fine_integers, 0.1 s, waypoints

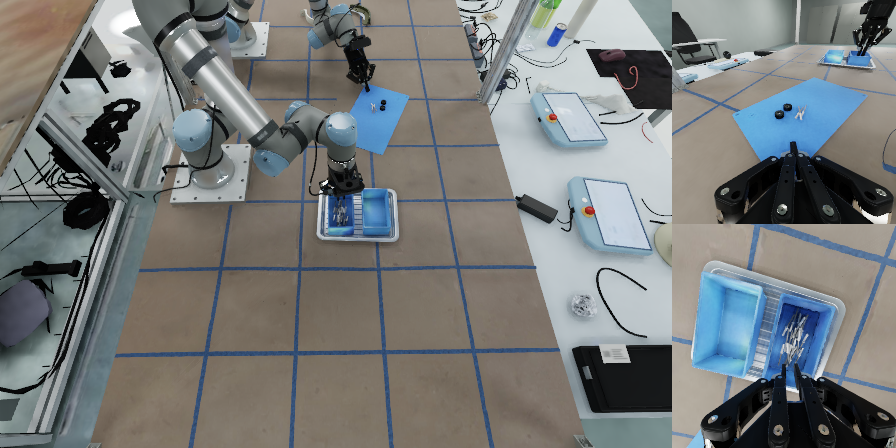R 438 -502 60, 0 0 -100, -97 -25 0, 16. L 554 42 16, 36 -75 -56, -90 -43 0, 0. Camera 419 -1112 993, 0 48 -88, 100 -1 0
43805,-50228,5979,-24831,19232,30,1616,55426,4177,1623,20269,-12842,10829,0

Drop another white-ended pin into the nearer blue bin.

43848,-50252,7343,-24885,19246,50,1756,55426,4177,1424,20301,-12848,10714,3
